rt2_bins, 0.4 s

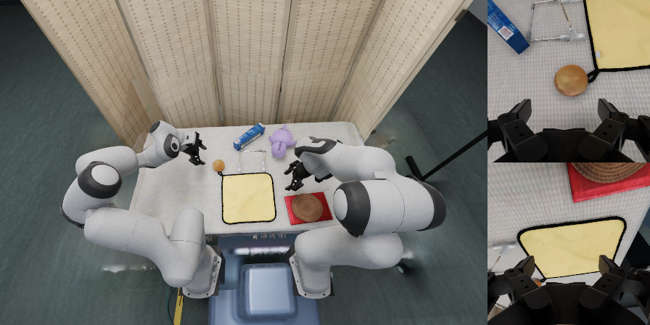R 344 -159 143, -3 56 -83, -99 6 8, 84. L 516 270 115, 9 -52 -85, -99 1 -11, 85. Camera -172 40 1135, 53 1 -85, 0 -100 -1

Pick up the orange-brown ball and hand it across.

0 131 135 130 131 123 139 1 134 124 111 127 131 134 1
